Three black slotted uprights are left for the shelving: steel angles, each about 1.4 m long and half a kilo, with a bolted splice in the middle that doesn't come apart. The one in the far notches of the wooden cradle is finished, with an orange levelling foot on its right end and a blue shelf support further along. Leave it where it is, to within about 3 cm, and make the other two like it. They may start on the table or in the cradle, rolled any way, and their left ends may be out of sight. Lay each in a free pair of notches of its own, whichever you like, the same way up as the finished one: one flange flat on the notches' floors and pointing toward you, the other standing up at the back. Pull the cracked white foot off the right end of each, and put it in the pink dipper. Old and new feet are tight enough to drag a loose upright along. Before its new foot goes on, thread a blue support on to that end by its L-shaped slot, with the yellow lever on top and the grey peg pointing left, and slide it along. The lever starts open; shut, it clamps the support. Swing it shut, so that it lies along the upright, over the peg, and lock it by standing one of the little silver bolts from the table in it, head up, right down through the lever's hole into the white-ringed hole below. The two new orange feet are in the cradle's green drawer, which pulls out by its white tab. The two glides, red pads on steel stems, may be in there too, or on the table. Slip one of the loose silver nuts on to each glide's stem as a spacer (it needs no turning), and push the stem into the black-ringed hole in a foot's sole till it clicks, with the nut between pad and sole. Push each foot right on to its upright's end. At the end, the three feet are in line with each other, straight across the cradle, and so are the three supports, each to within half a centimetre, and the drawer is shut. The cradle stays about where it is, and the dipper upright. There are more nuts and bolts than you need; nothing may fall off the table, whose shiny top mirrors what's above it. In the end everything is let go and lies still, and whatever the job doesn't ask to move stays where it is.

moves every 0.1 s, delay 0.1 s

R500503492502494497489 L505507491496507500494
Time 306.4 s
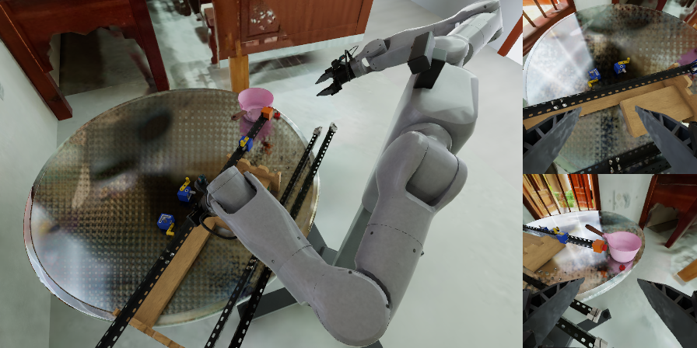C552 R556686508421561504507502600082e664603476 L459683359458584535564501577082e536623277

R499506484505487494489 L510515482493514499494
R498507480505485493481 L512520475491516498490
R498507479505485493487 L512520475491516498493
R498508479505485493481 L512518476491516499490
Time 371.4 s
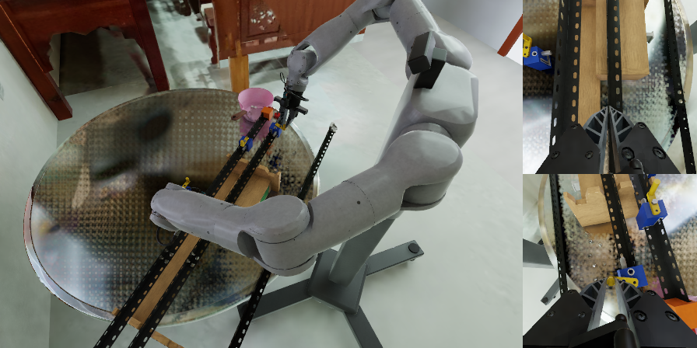C552 R521701465478594472420499560011e594591491 L457710357513595528591500458002e510615306

R485500465499499500490
R485500465
R485501465
R491501478
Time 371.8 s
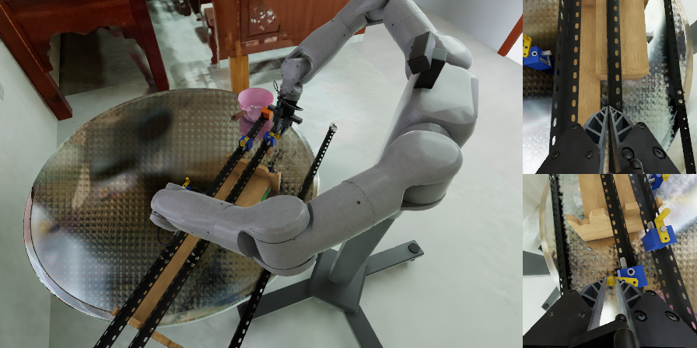C552 R515701451478594472420500561011e587591488 L457710357513595528591500458002e510615306

R493501481
R491500480
R491500479
R494500486
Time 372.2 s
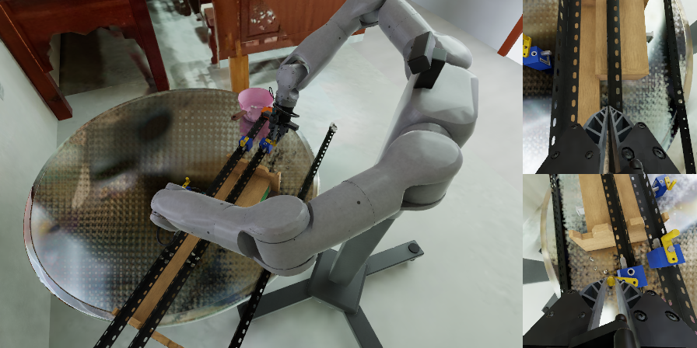C552 R512701443479593472420500560011e581592486 L457710357513595528591500458002e510615306

R494500490500505500490
R494500491500509500490
R496500491499507500490
R496500492499510500490
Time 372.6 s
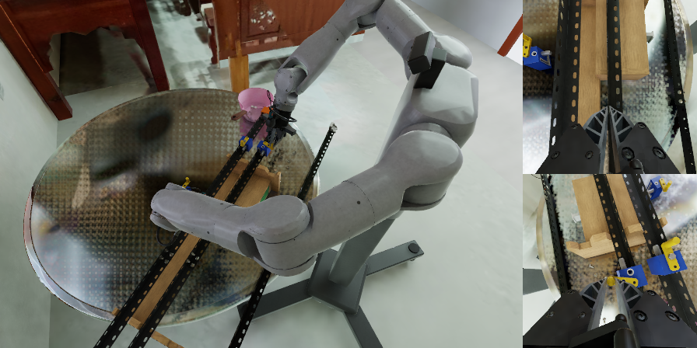C552 R509701439477594473425500566011e579593485 L457710357513595528591500458002e510615306

R495500494500515500490
R498500496500509500490
R498500497500508500490
R496500498500513501490
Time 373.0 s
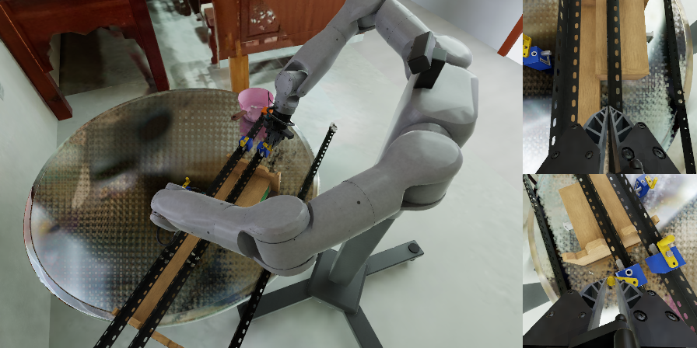C552 R508701438473594478437500577011e579595485 L457710357513595528591500458002e510615306

R497500497500511501490
R497500497499511500490
R496500497499513500490
R497500498500510500490
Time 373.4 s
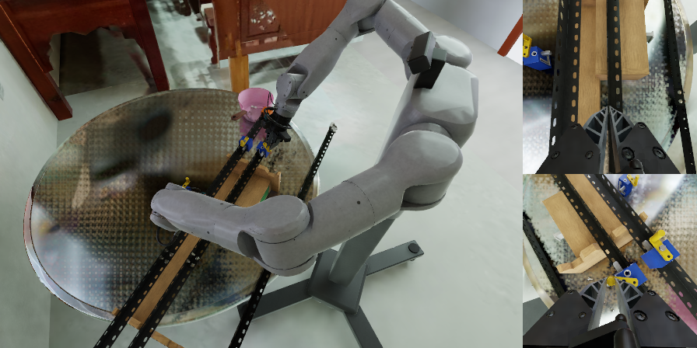C552 R506701437469593483452500588011e580597486 L457710357513595528591500458002e510615306

R499500498500504500490
hold
hold
hold
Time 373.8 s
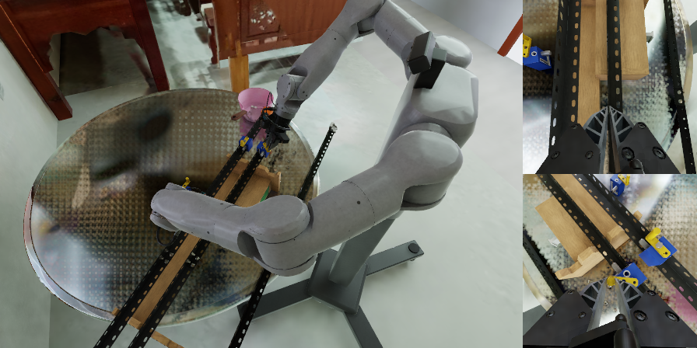C552 R505701437468594485458500591011e579598485 L457710357513595528591500458002e510615306

R498500498500503500490
R497500498500506500490
R497500498500506501490
R497500498500506501490
R497500499500507500490
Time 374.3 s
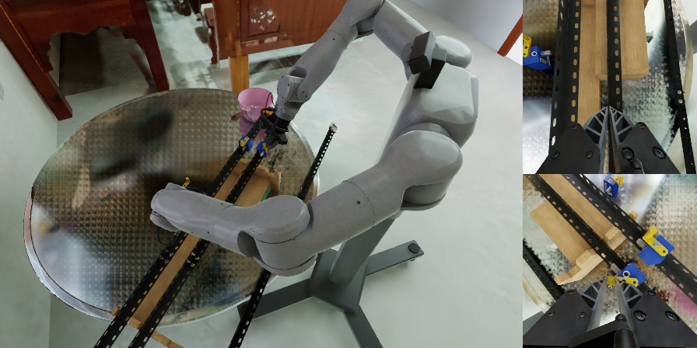C552 R505701436467593488465500594011e578599485 L457710357513595528591500458002e510615306

R497500499500507500490
R497500499500507500490
R497500499500507500490
R496500499500510500490
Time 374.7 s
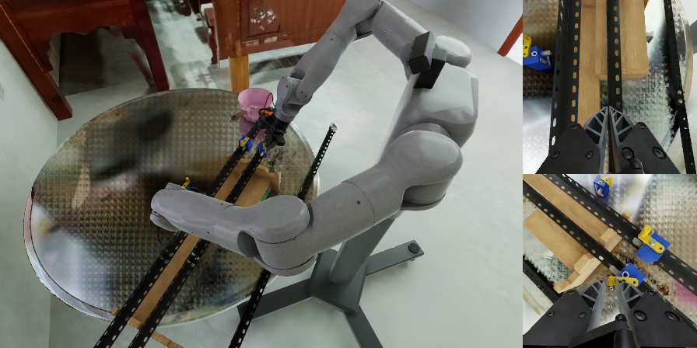C552 R503701436466594491476500597011e577600484 L457710357513595528591500458002e510615306

R495500499500514501490
R494500499500516501490
R493500499500517500490
R492500500500518500490
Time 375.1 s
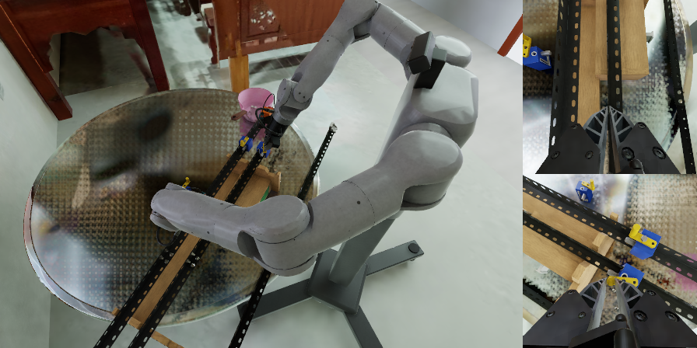C552 R502701436464593499497500600011e575601483 L457710357513595528591500458002e510615306

R492500500500519500490
R495500500500511500490
R495500500500508500490
R494500501500512501490
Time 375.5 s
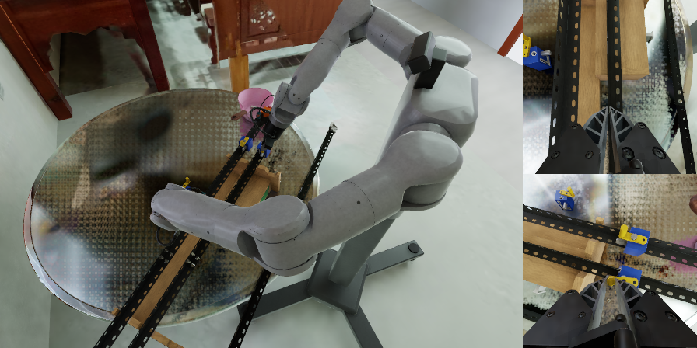C552 R499701436465594507519500598011e571603480 L457710357513595528591500458002e510615306

R494500501500512501490
R495500501500512500490
R494500502500513500490
R495500502500512500490
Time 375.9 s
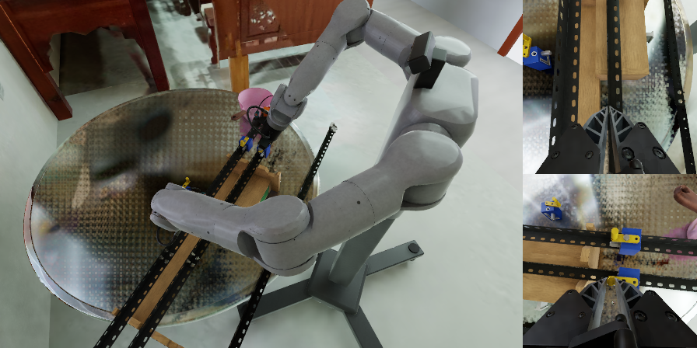C552 R498701437467593513537500593011e569604478 L457710357513595528591500458002e510615306

R497500501500506500490
R498500501
R498499501501500501514
R498499501501500501514
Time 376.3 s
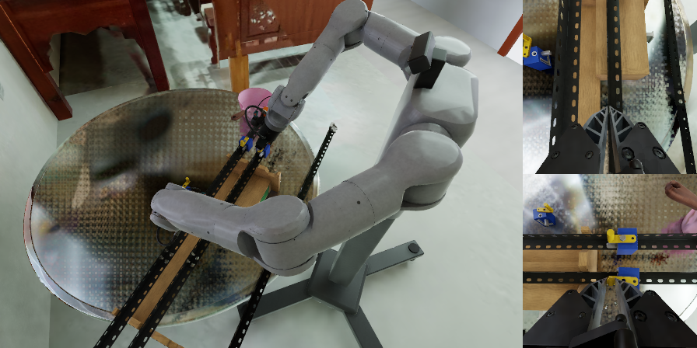C552 R497701437468594515544500590012e567605477 L457710357513595528591500458002e510615306

R499500501500500500511
hold
hold
hold
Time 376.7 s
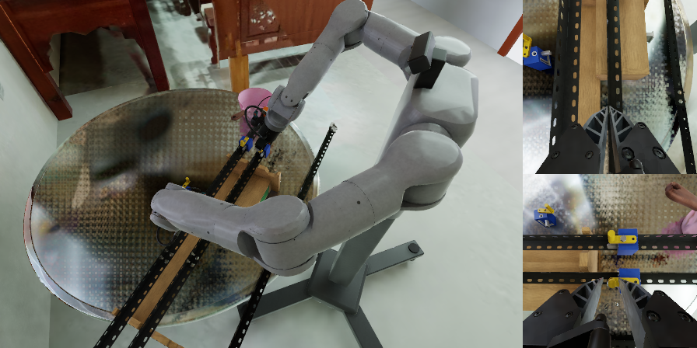C552 R497701437468593515543500590024e567604477 L457710357513595528591500458002e510615306

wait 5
R502482500501499500500
R505464500501498499500
R509477504501491498500
R513501510502485496500
R519516513504483494500
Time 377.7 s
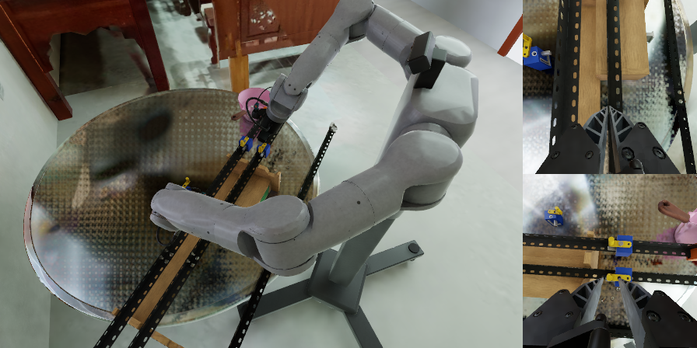C552 R499694438469594514535498594024e570600479 L457710357513595528591500458002e510615306

R519516513504483494500
R520517512503483494500
R519517513503483494500
R519517513503483493500
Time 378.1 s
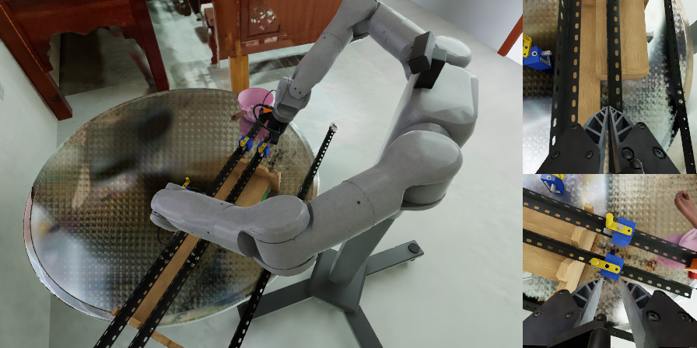C552 R507700443474596511509491599024e574599482 L457710357513595528591500458002e510615306

R519516512503483494500
R518516513504484494500
R520517513504484494500
R519517512503483494500
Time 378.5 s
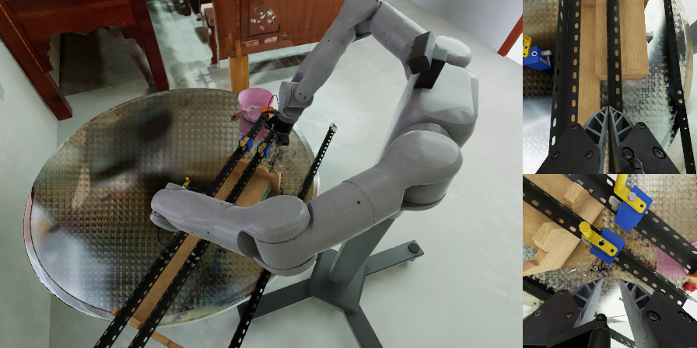C552 R514707448480597510482486597024e576600484 L457710357513595528591500458002e510615306

R520518512503483493500
R519518512503483493500
R519518513503483494500
R520518513503484494500e494492495
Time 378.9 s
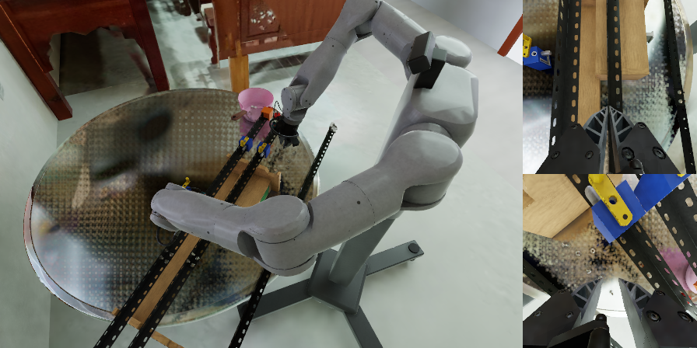C552 R521714453486598510456485589024e577600484 L457710357513595528591500458002e510615306

R520518513504484493500e489490492
R509508509503489497500
R507507506502491497500
R509509506502489497500
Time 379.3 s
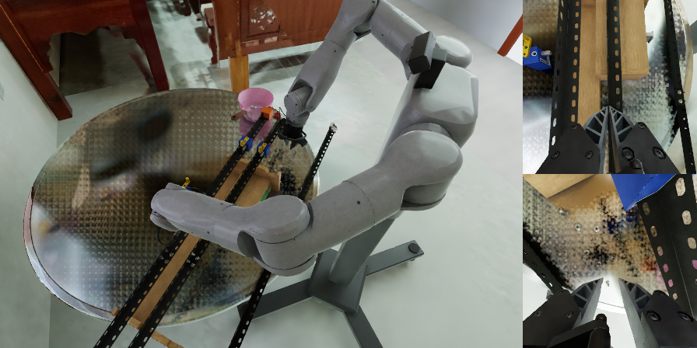C552 R528720457491599511439486578024e575598483 L457710357513595528591500458002e510615306

R511510507502489497500
R506506504501494498500e491493492
R504505503501495498500e490493491
R503504504502494498500
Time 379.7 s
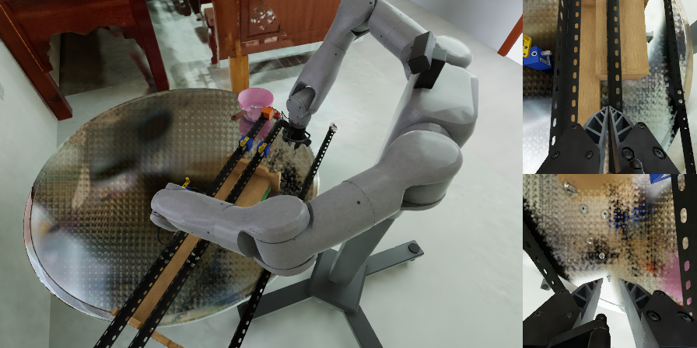C552 R531723459494599512430487570024e573597481 L457710357513595528591500458002e510615306

R505505504502494498500
R504504503501495499500
R503504502500496499500
R503504502500496499500
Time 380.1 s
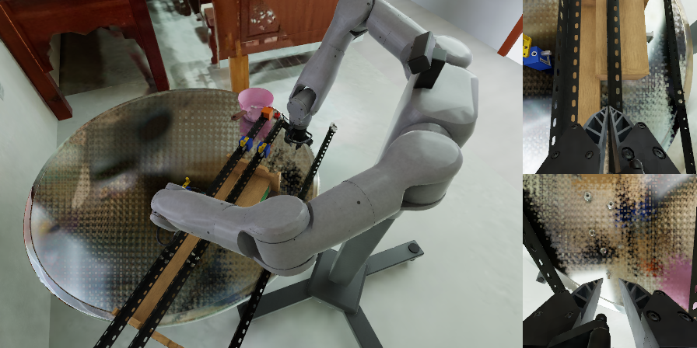C552 R533725461495599514424488564024e571596479 L457710357513595528591500458002e510615306

R502503502501496499500
R503503502501497499500
R502503501
R501502500
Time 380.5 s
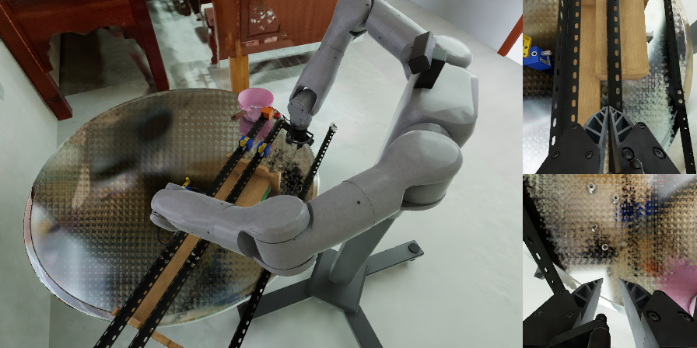C552 R534726462496599514422488561024e570596479 L457710357513595528591500458002e510615306

hold
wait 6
R500506500
R500511499500499500500
R501512499
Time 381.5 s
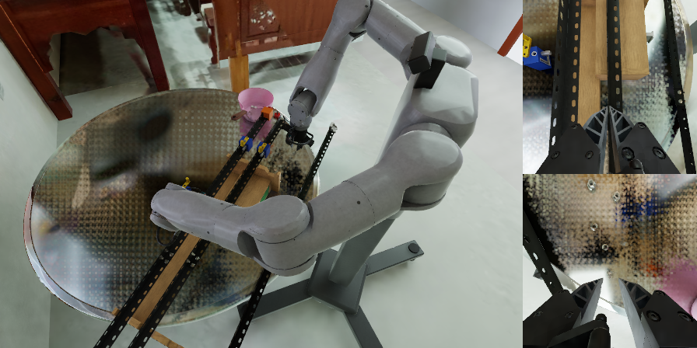C552 R534727462496599514421488560024e570597479 L457710357513595528591500458002e510615306

R501510499
R500506500
R500505500
R499505500
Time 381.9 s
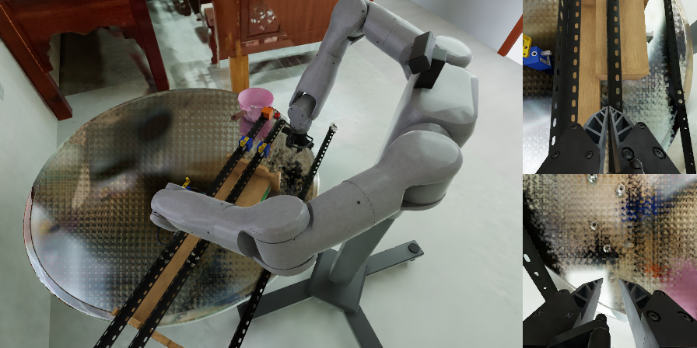C552 R534731461496599514421488560024e568600478 L457710357513595528591500458002e510615306

R500505500
R500504501
R500505501
R500505501
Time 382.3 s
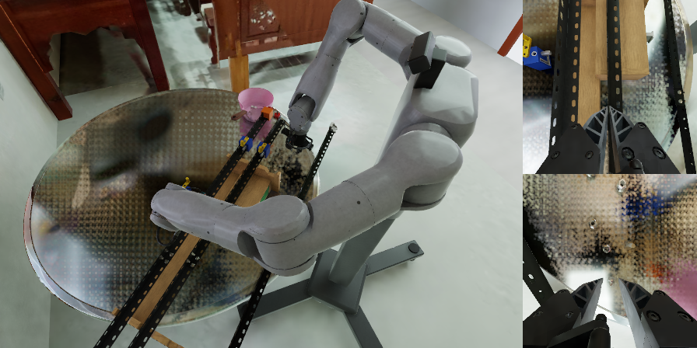C552 R534733462496599514421488560024e568602478 L457710357513595528591500458002e510615306

R500503500
hold
R500500500500500500477
R500500500500500500477
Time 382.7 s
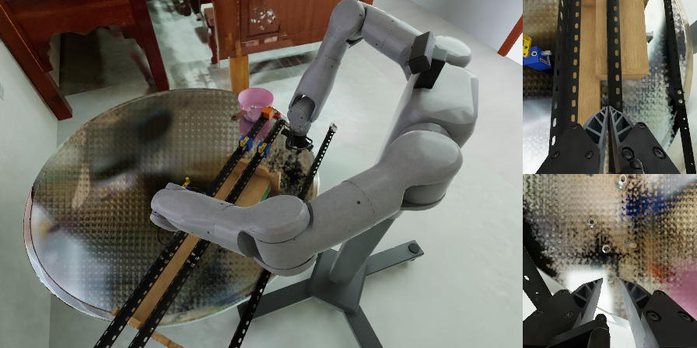C552 R534734462496599514421488560017e568602478 L457710357513595528591500458002e510615306

R500500500500500500490
R500500500500500500491
R500500500500500500491
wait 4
R499486499499500501491
R498472498
R490468494493497503491
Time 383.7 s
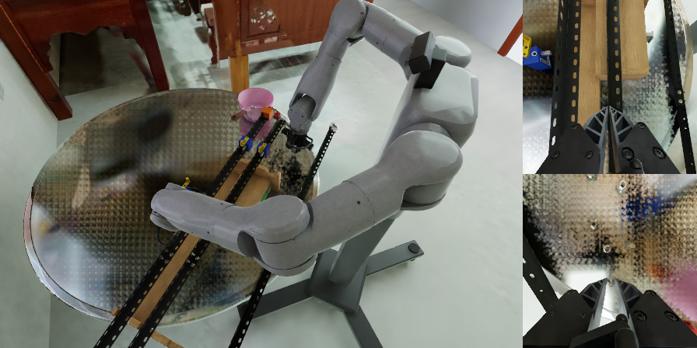C552 R534731461496599513421488560011e569600478 L457710357513595528591500458002e510615306

R483470489488495505491
R480472490486495507491
R479473488484494507491
R479474488484494507491
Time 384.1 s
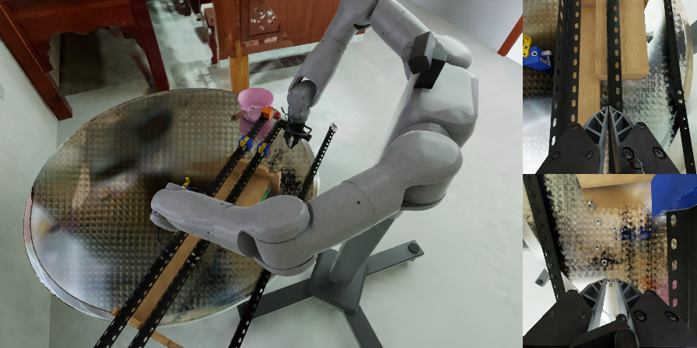C552 R528719456488599495416493555011e575592481 L457710357513595528591500458002e510615306

R477473489484495508491
R477474488484495508491
R477474489484495508491
R479477490484495508491
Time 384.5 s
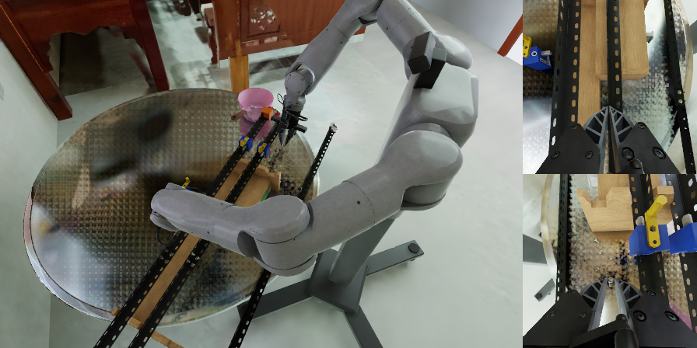C552 R520709449480593469412497548011e580590484 L457710357513595528591500458002e510615306

R480480491484496508491
R482484491484497507491
R482486492484498507491
R484489494483499508491
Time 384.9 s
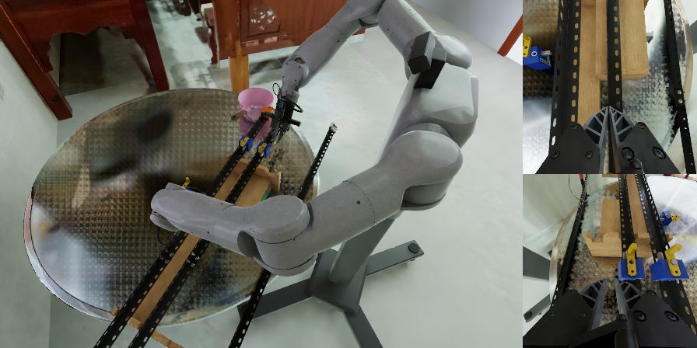C552 R512701445474580447409498542011e583594487 L457710357513595528591500458002e510615306

R486492495483499508491
R488496497484500508491
R489498497484500508491
R494501499490500504491
